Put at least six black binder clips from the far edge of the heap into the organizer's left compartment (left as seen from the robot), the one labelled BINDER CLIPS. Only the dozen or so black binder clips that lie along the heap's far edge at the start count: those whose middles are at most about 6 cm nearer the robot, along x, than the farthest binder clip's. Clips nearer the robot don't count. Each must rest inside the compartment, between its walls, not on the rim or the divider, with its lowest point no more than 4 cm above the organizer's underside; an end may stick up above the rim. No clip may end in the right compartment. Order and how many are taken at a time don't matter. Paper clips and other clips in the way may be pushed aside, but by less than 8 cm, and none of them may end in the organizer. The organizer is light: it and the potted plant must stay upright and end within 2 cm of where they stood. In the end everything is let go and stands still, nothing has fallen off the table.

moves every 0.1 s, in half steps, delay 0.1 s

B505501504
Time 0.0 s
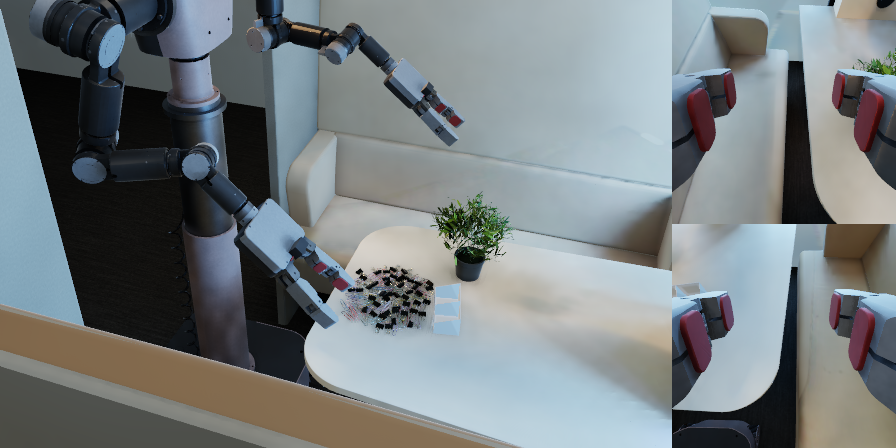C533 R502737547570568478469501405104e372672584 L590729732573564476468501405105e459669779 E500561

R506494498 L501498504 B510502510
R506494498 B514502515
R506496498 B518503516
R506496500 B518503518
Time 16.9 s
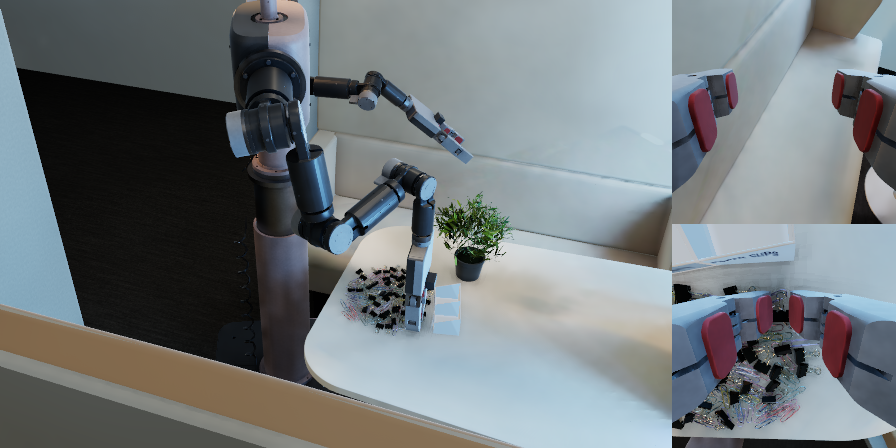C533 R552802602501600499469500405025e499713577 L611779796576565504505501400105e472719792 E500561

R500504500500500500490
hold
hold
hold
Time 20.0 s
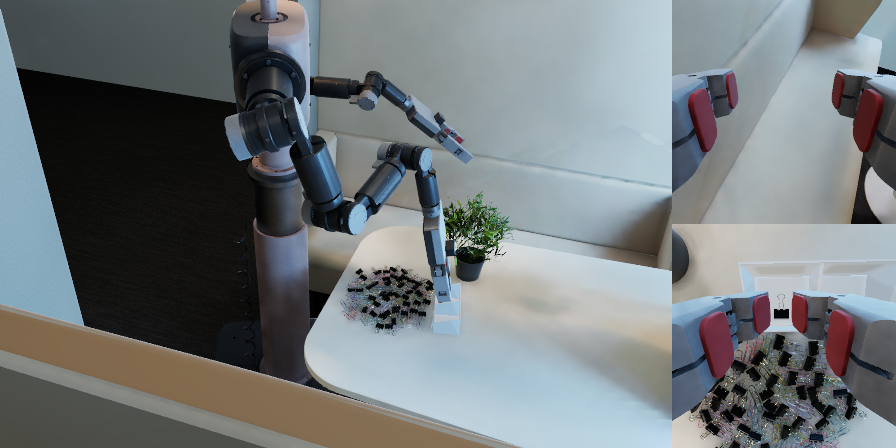C533 R574794622521598497482501402026e508709588 L611779796576565504505501400105e472719792 E500561

hold
R500496500
R500492500500500502505
R500488500500500500507
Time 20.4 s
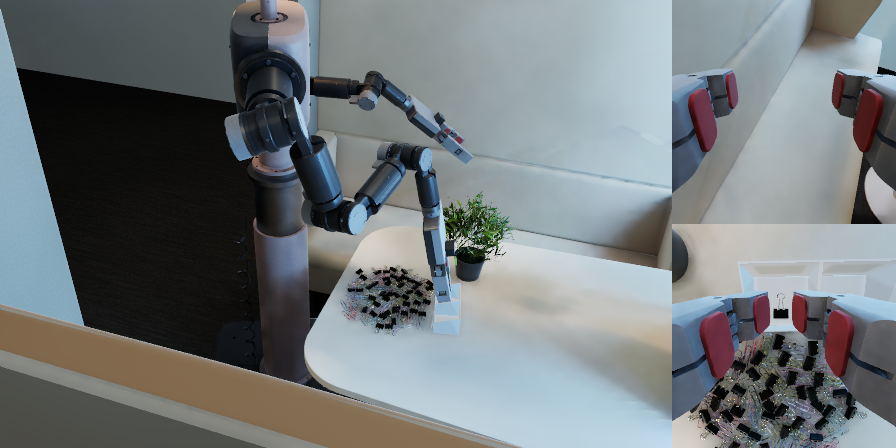C533 R574794622521598497483500402028e508709588 L611779796576565504505501400105e472719792 E500561

R502482502
R502480508504520500500
R501476516508540500500
R503482526512558497500
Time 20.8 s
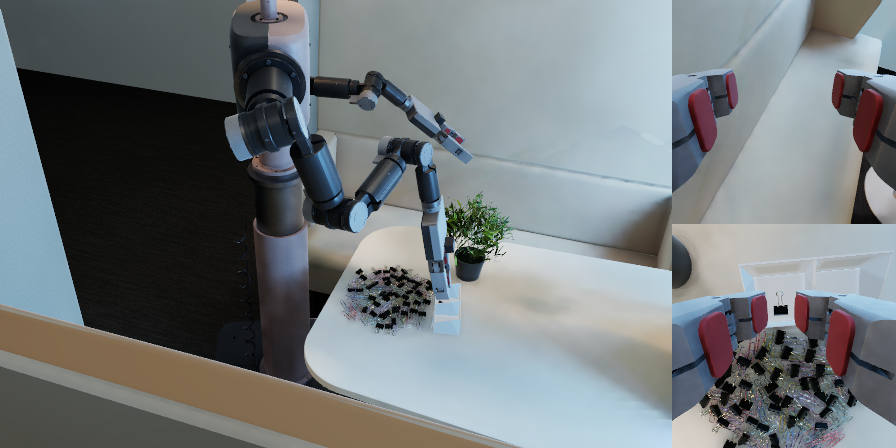C533 R573790622520598496472502404033e508708591 L611779796576565504504501400105e472719792 E500561

R503492528512572497500
R500498532514574499500
R500498532514574499500
R500502530514574499500
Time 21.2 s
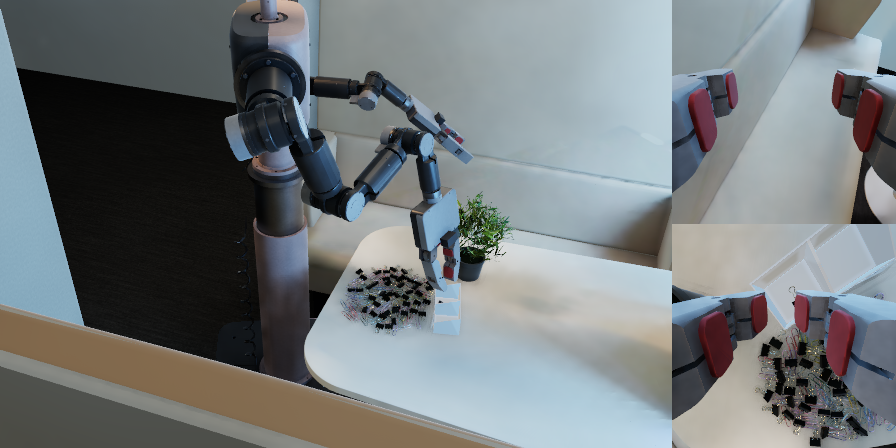C533 R574788627520598494427511432033e506707602 L611779796576565504504501400105e472719792 E500561

R500504532514574497500
R500504532514574497500
R500504532516574499500e507484520
R500506530514574499505e513484513
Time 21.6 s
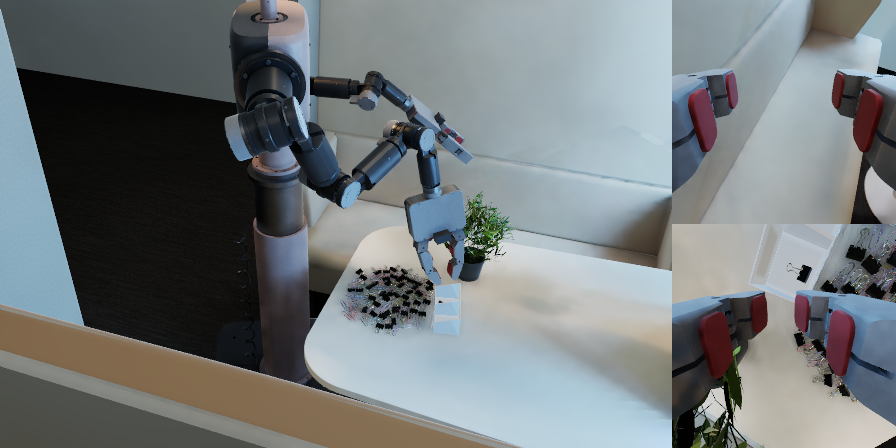C533 R574789634518598494403517485033e505705611 L611779796576565504504501400105e472719792 E500561

R505506526512574497505
R503506528514574497500
R500508530514574499500
R500508530514572499500e511482513
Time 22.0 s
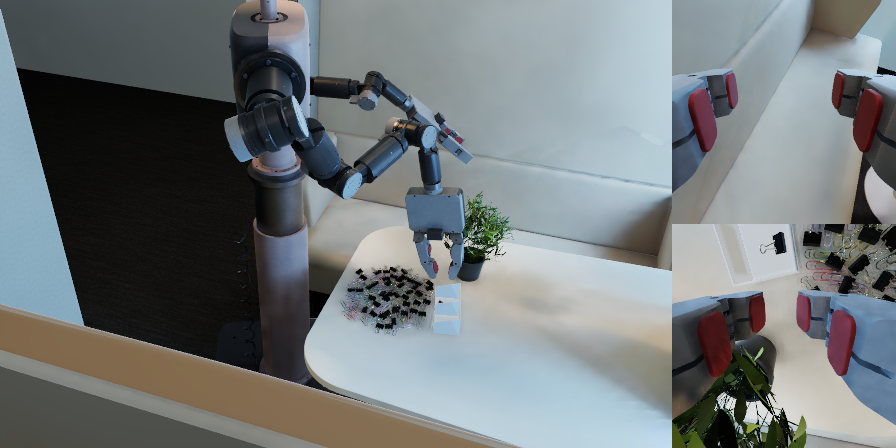C533 R574790639517598493411518543038e506701616 L611779796576565504504501400105e472719792 E500561

R501504518508538498500e514494493 Le500502500
R503506512506538498500
R501510516508550498500
R499510518508544498500
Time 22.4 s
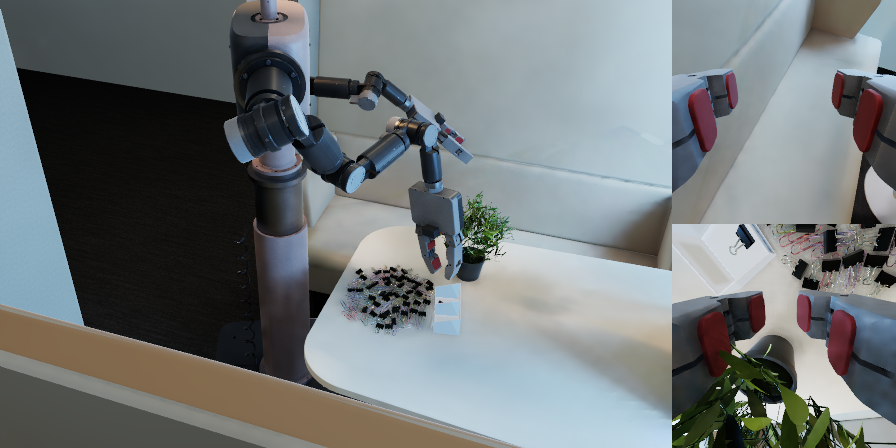C533 R574792644516599494435515575038e508699617 L611779796576565504504501400105e472719792 E500561

R500514508504522500500e515500485
R500516504e519504473
R504516492
R502514496
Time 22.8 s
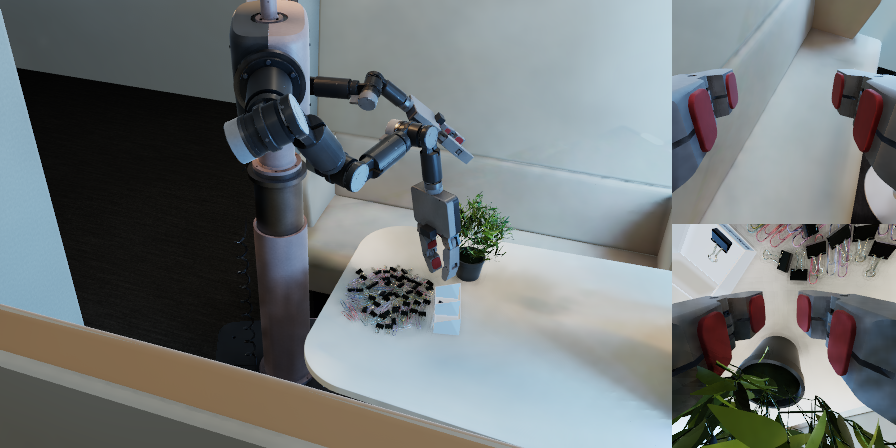C533 R574795646515599495447513584038e510698616 L611779796576565504504501400105e472719792 E500561

R500508500
Re507504488
Re507504488
R502500496
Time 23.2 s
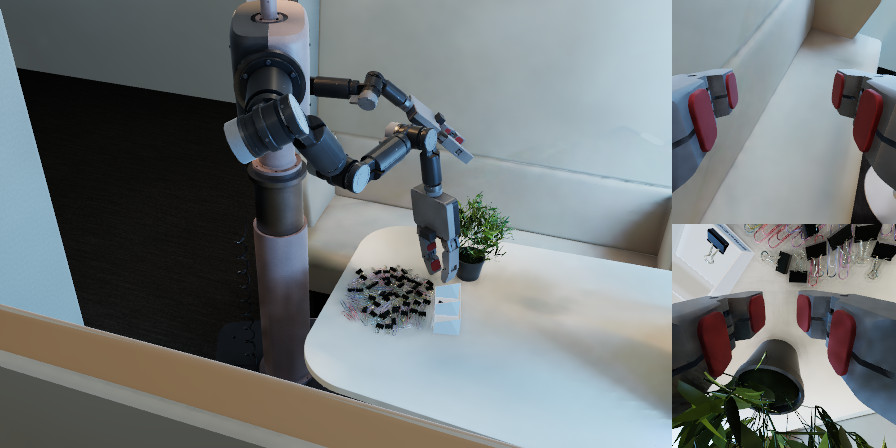C533 R574796646515599494447513584038e510698615 L611779796576565504504501400105e472719792 E500561

hold
hold
hold
hold
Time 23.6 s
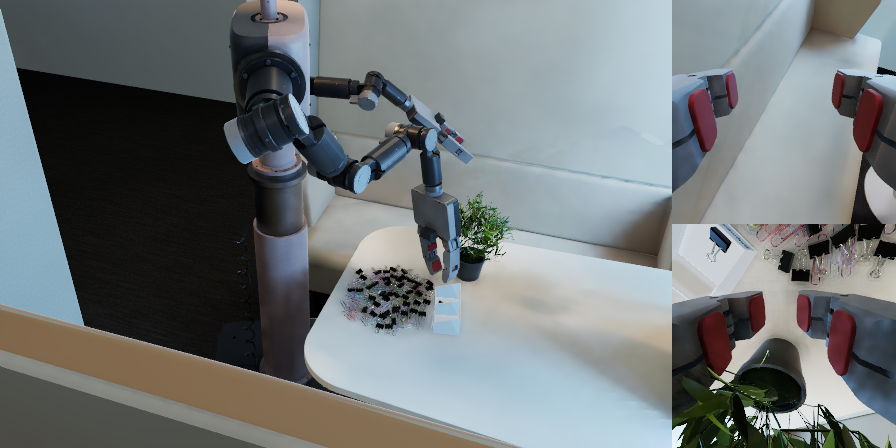C533 R574796646515599494447513584038e510698615 L611779796576565504504501400105e472719792 E500561

R496504498
R492504494
R488508493
R488512493e502518470
R492514496e510510468
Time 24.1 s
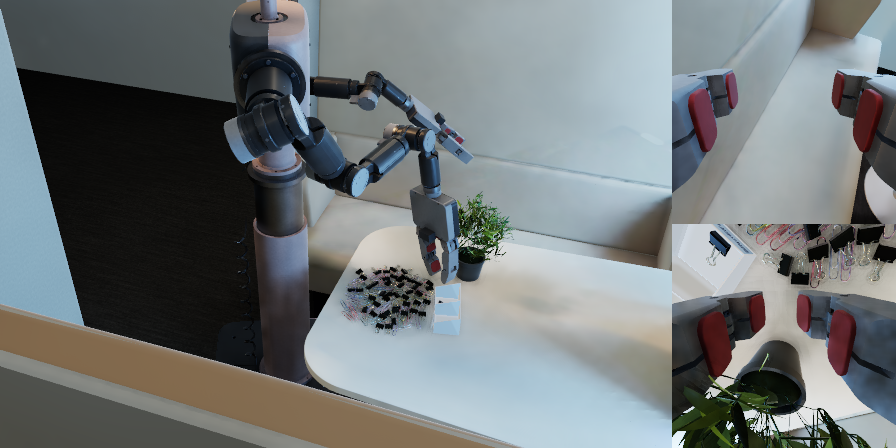C533 R573797645515599495447513584038e510699613 L611779796576565504504501400105e472719792 E500561

R500516494
R500514498
R500510498
R500506500e509500484
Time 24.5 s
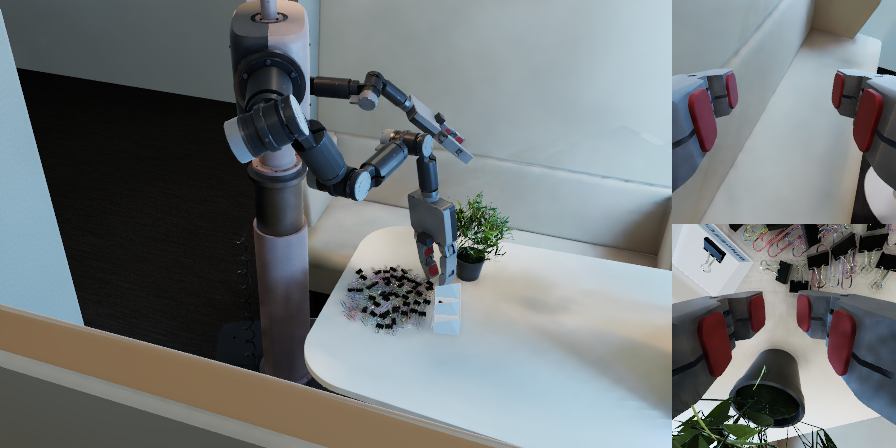C533 R572799644515599495446513583038e511700610 L611779796576565504504501400105e472719792 E500561

Re511500481
R502502502
R504500508
R505500514
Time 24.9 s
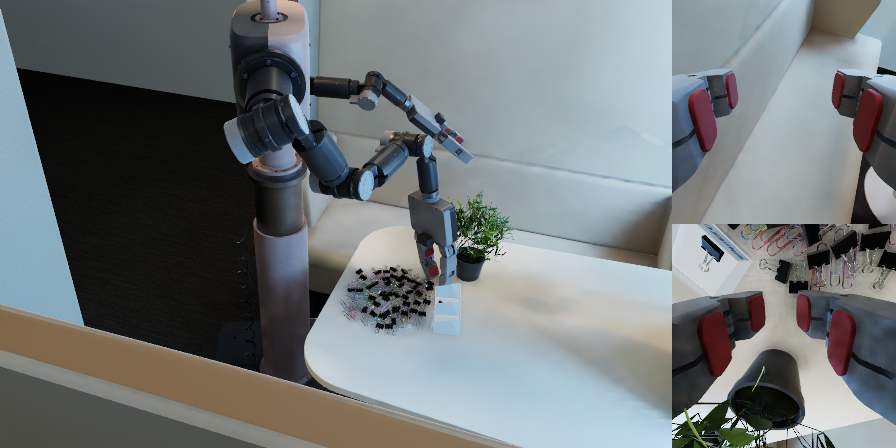C533 R573800645515599494446513583038e513699609 L611779796576565504504501400105e472719792 E500561

R507500518
R505500516
R503502514e510490501
R502500508e510494495
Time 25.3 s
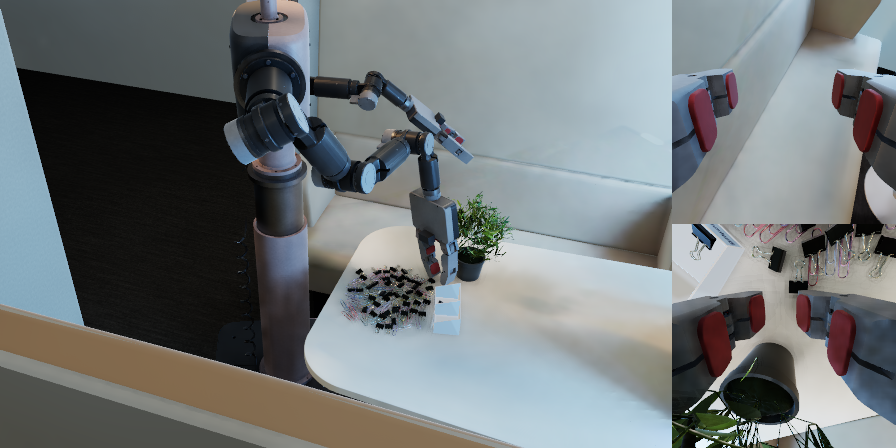C533 R574800648515599494446513583038e514696611 L612779796576565504504501400105e472719792 E500561

hold
R500488498
R500476498
R496472506506502502500
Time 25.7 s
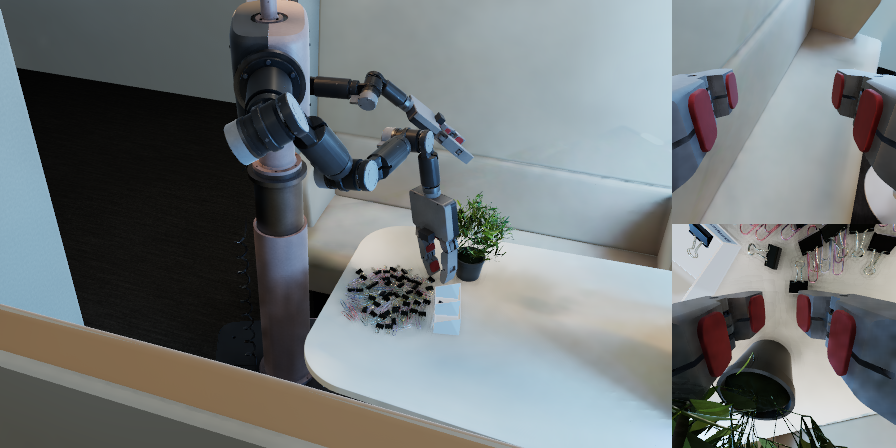C533 R574798649515599494447513583038e515695611 L612779796576565504504501400105e472719792 E500561

R490472509512502507500
R486490509513504511500
R483506511515506511500
R490514505510504506500
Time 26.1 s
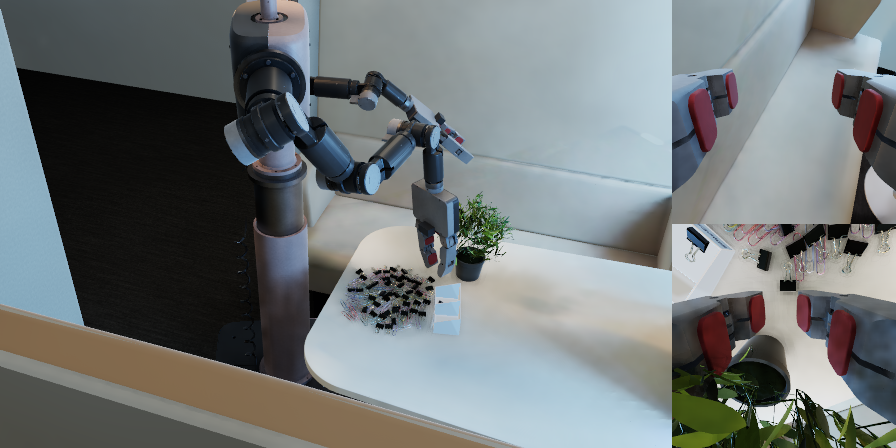C533 R571794651510600502448503585038e516696608 L611779796576565504504501400105e472719792 E500561

R498518500e509498484
R500516500e511496489
R502512494
R500506498
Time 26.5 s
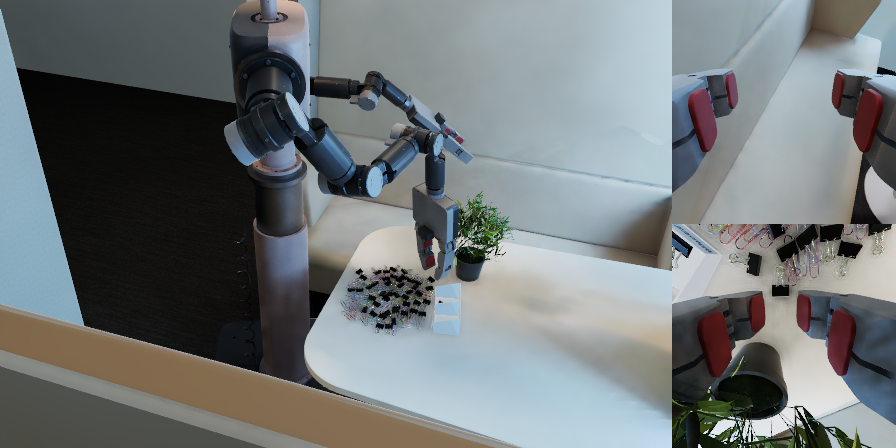C533 R570797651507600505449499586038e517696605 L611779796576565504504501400105e472719792 E500561

hold
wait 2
R500508500
R498516500
R498520498500498500496
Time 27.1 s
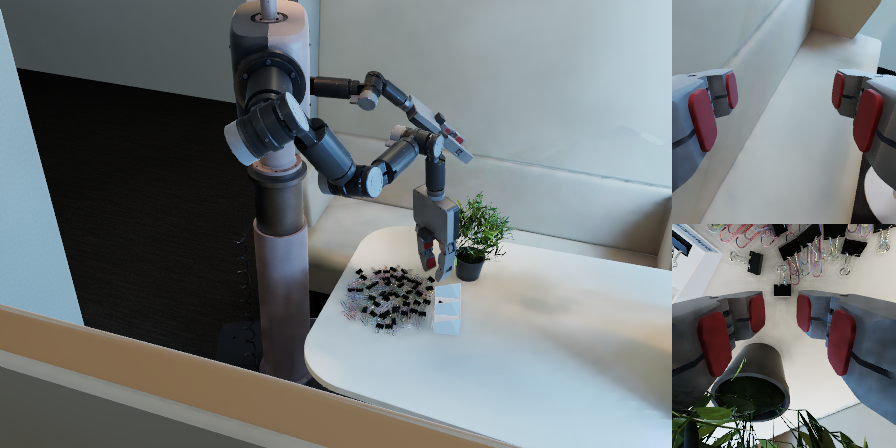C533 R571798651508600505449500586038e517696605 L611779796576565504504501400105e472719792 E500561

R498520500
R500514500
R500510500
R500508500
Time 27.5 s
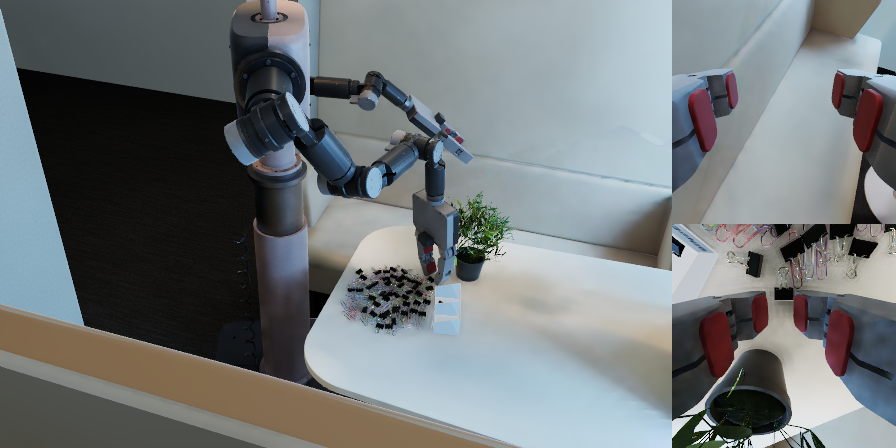C533 R571802651508600505449500586033e517696605 L611779796576565504504501400105e472719792 E500561

R498506500
hold
hold
R500502500500500500485
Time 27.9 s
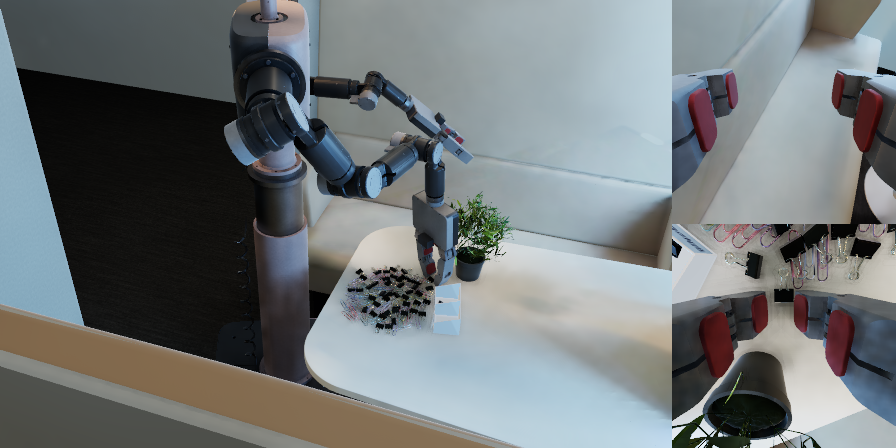C533 R570803651508600505449500586033e517696605 L611779796576565504504501400105e472719792 E500561

R500504500500500500485
hold
hold
hold
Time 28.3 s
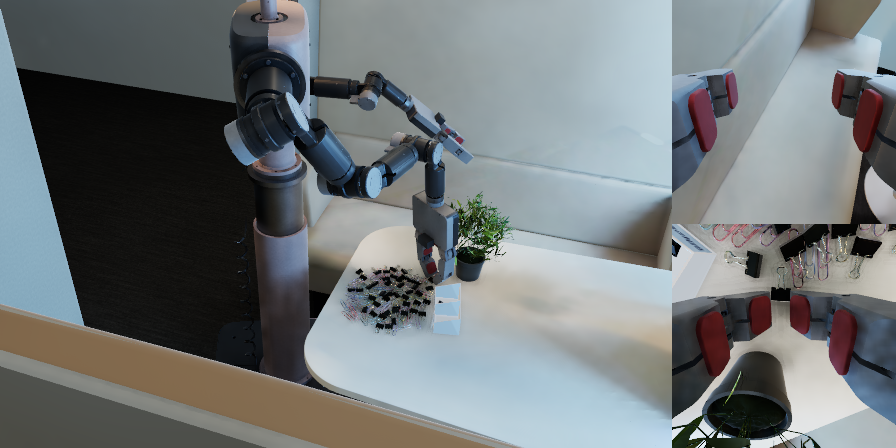C533 R571803651508600505449500586018e517696605 L611779796576565504504501400105e472719792 E500561

hold
R500490500
R500480500
R502464502
R502450500
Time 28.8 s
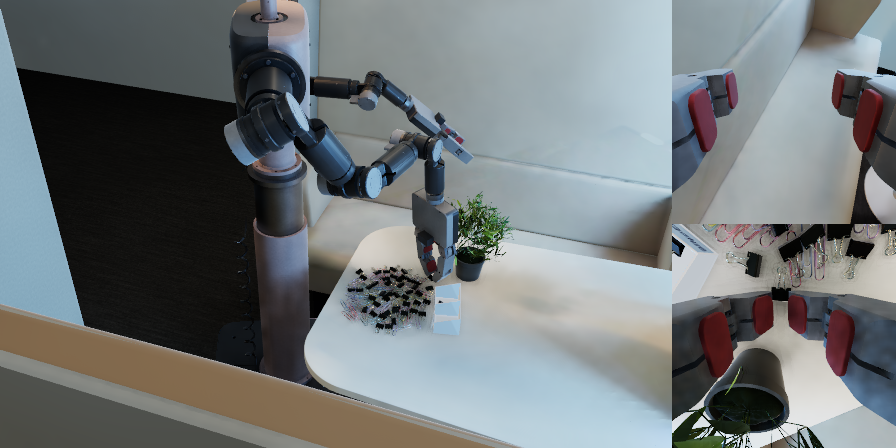C533 R570800651508600505448500585018e517696605 L611779796576565504504501400105e472719792 E500561

R502450502
R502456502
R502476502
R502494502
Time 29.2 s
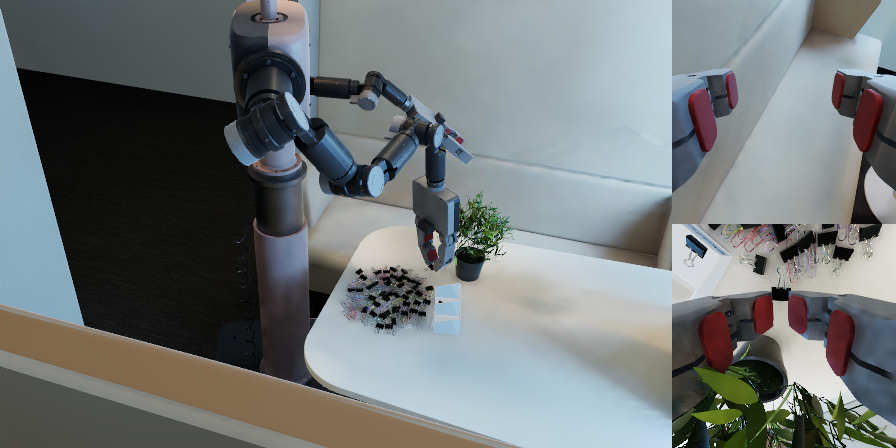C533 R570791651508600505448500585018e518695605 L611779796576565504504501400105e472719792 E500561

hold
hold
R503498478502486498500
R506494456504472496500
R508494426506458494500
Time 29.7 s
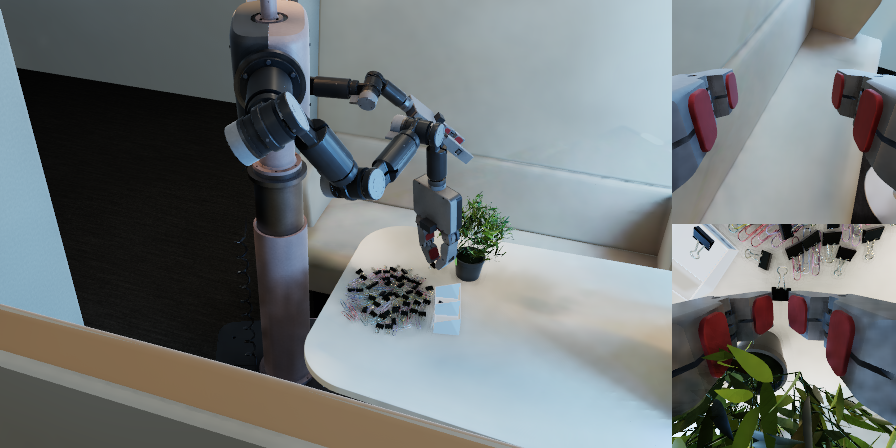C533 R571789649509599507441500581018e518696600 L611779796576565504505501400105e472719792 E500561

R511492410508446494500
R511498410506448494500
R510502420506454494500
R507510444504470496500
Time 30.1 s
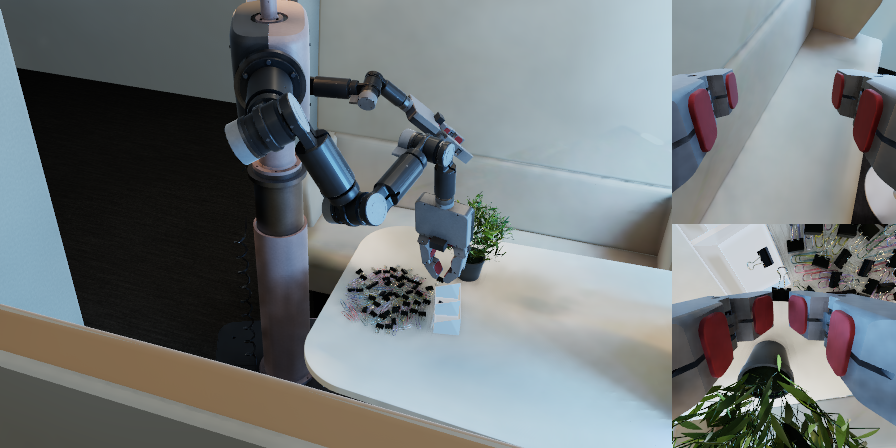C533 R573788632508598516415499552018e518700582 L611779796576565504505501400105e472719792 E500561

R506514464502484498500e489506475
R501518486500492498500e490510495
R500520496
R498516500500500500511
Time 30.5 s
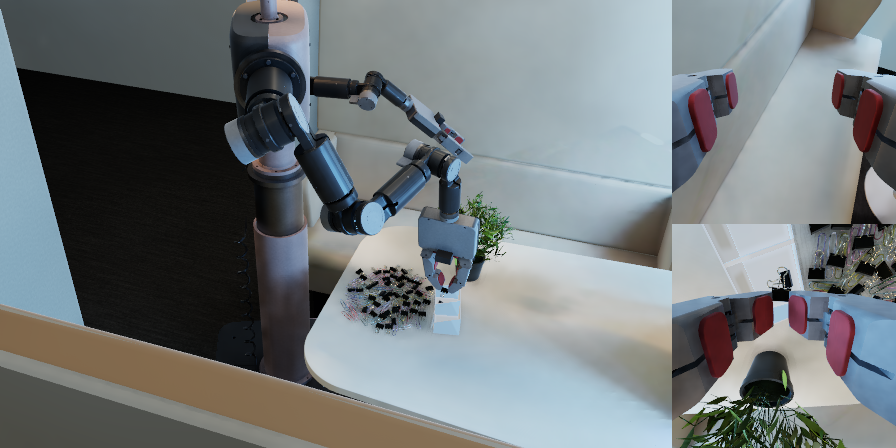C533 R574791626508598518410500543018e516700575 L611779796576565504505501400105e472719792 E500561

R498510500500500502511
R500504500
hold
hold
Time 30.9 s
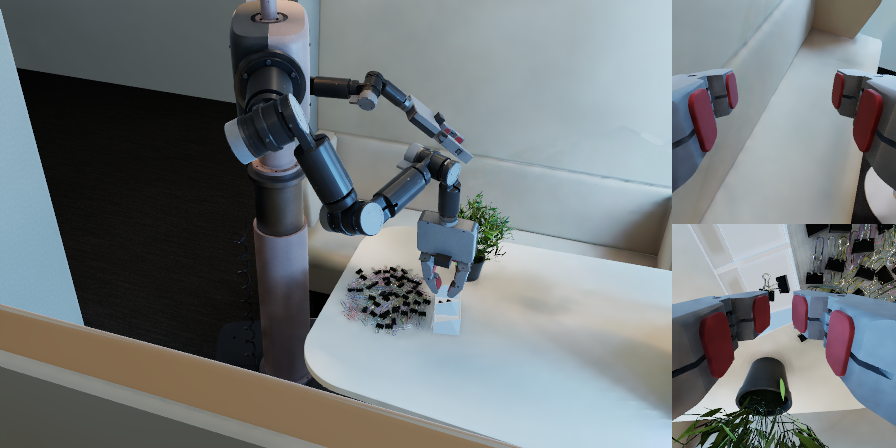C533 R573793625507598518410499543027e516701575 L611779796576565504505501400105e472719792 E500561

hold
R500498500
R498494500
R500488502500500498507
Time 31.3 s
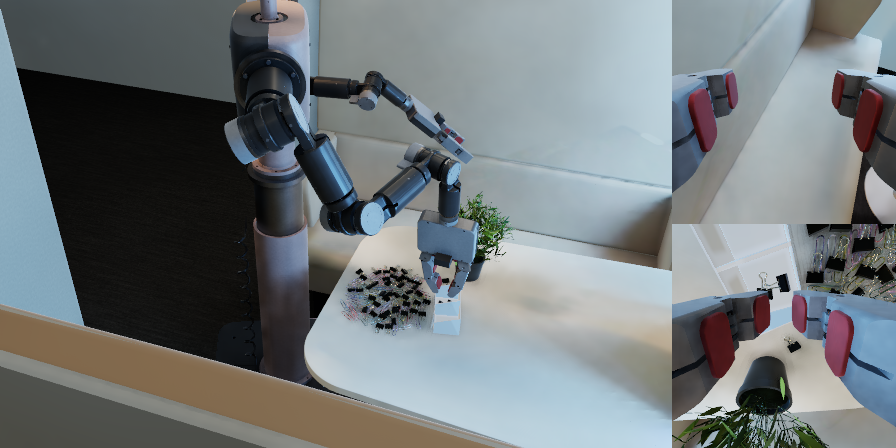C533 R573793625507598518410499543027e516701575 L611779796576565504505501400105e472719792 E500561

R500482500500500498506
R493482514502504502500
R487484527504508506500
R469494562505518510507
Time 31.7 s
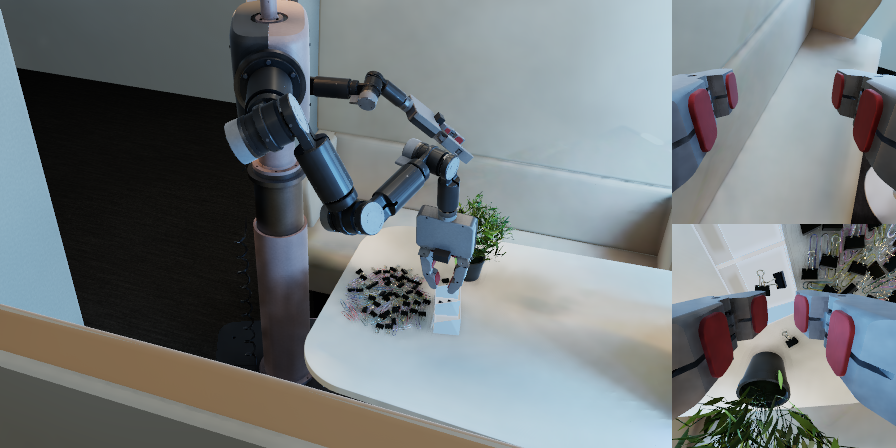C533 R572789627507598518410498544033e516701576 L611779796576565504505501400105e472719792 E500561

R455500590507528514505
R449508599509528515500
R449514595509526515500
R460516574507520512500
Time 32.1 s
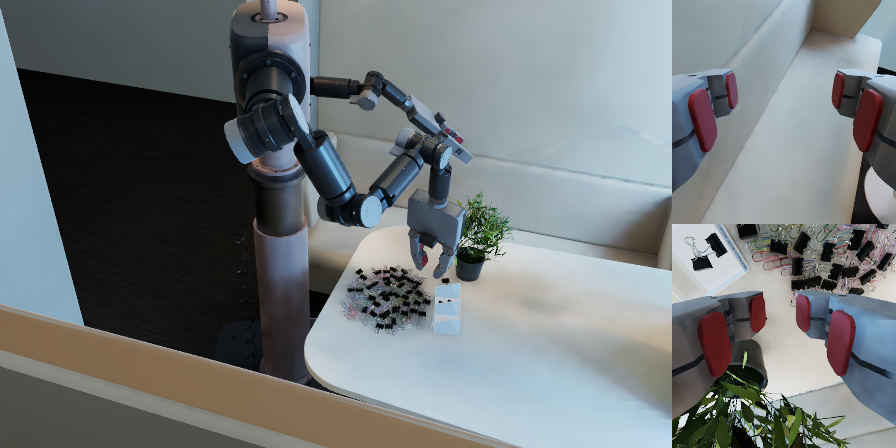C533 R564789645501597523422487561038e515703586 L611779796576565504504501400105e472719792 E500561

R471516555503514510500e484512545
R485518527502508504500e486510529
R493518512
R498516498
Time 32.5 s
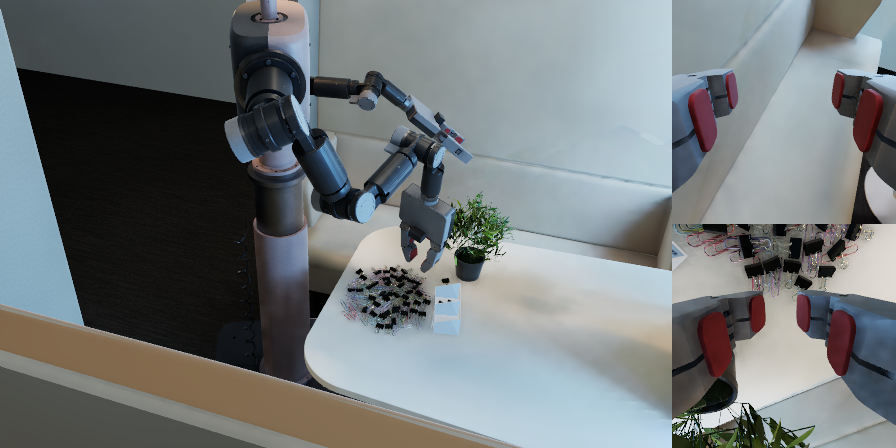C533 R559793655498597526428481567038e512705593 L611779796576565504505501400105e472719792 E500561

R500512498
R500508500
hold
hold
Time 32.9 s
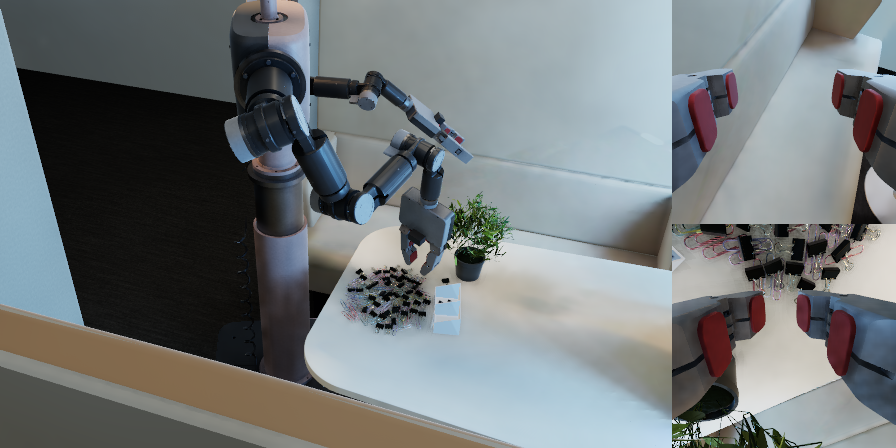C533 R559795655499597526428481567038e512705593 L611779796576565504505501400105e472719792 E500561

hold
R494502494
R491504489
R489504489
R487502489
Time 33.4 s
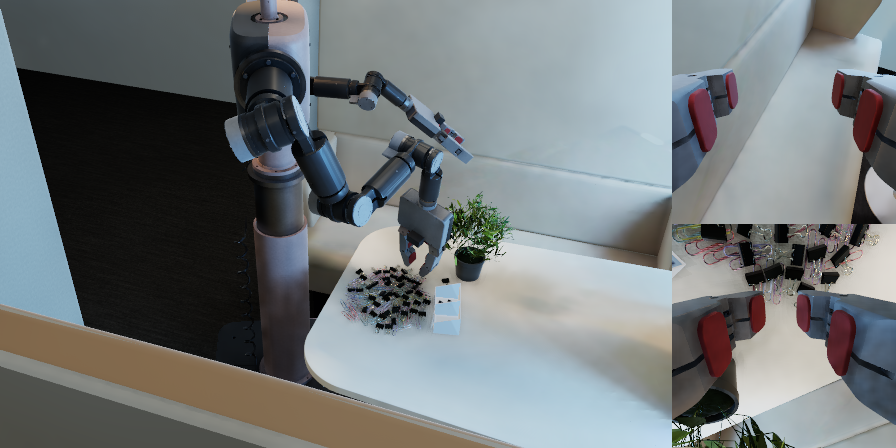C533 R557795654499597526428481567038e510706592 L611779796576565504505501400105e472719792 E500561

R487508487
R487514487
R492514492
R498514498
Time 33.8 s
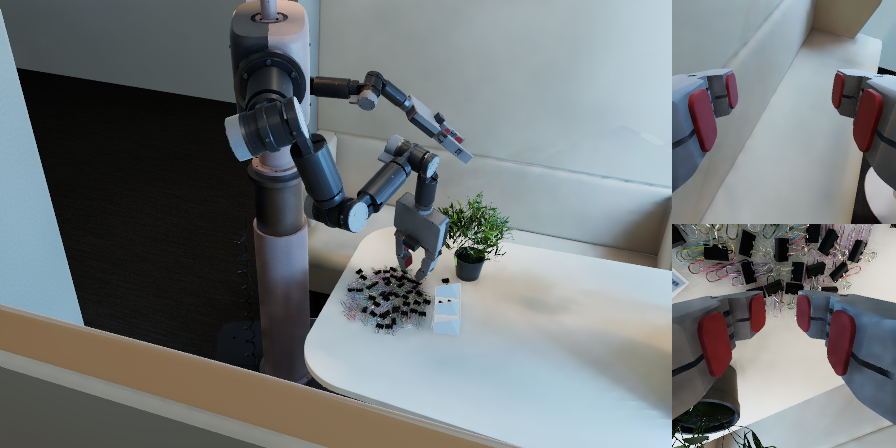C533 R555797651498597526428481567038e508708590 L611779796576565504505501400105e472719792 E500561

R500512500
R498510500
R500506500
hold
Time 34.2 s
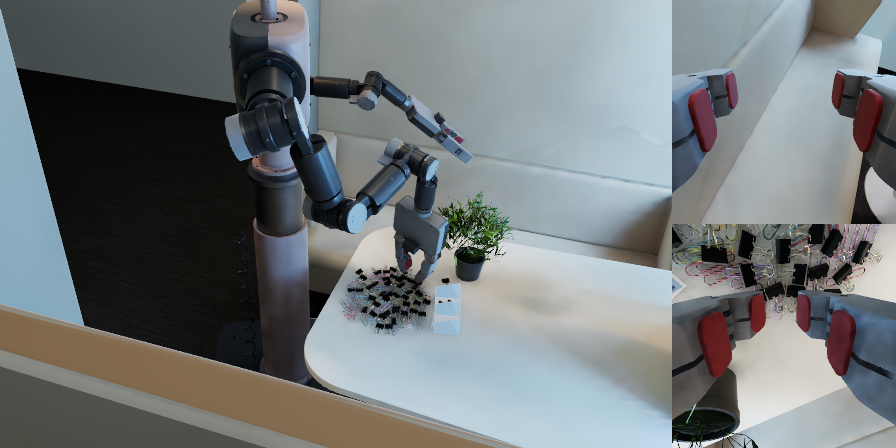C533 R555799651499597526428481567038e508709590 L611779796576565504505501400105e472719792 E500561

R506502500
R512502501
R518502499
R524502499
